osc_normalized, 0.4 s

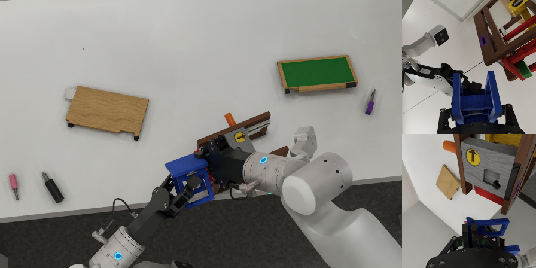R 530 45 146, 48 54 -69, -74 -17 -65, 5. L 500 78 133, 61 -75 27, 62 23 -75, 53. Camera 193 89 1060, 38 -5 -92, -12 -99 0

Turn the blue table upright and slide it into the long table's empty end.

[-0.004, 0.001, -0.002, 0.000, 0.000, 0.000, 1.00, 0.000, 0.000, 0.000, 0.000, 0.000, 0.000, -0.90]
